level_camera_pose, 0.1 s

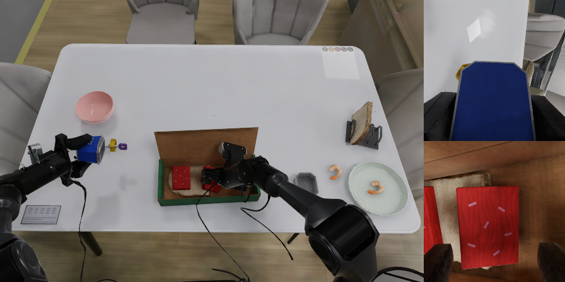R 22 842 333, -38 90 22, 92 40 -5, 67. L -338 722 379, 48 48 74, 15 -87 47, 53. Camera 896, 1 87 49, 100 -1 0
R506711333462590522592540495067 L415680345548548574515413547053

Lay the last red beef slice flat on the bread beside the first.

R504712334462590522592540497067 L415680345548548574515413547046
